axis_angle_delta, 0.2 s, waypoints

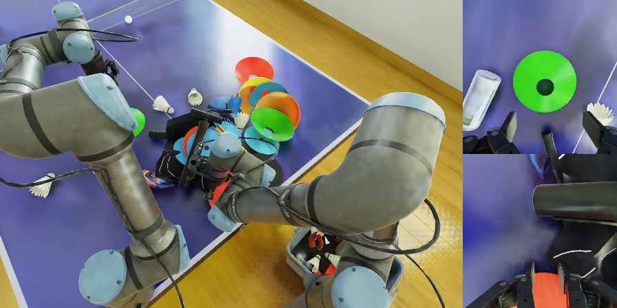R 335 104 15, 2 26 -97, 100 -7 0, 36. L 636 507 184, -1 -1 -100, 90 -43 -1, 88. Camera -102 -10 922, 55 4 -83, 7 -100 0

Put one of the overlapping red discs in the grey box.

right position: 1.0 -2.5 0.0; rotation: 0.00 0.00 -1.00 8.5; gripper: 3.6
left position: 0.0 0.0 0.0
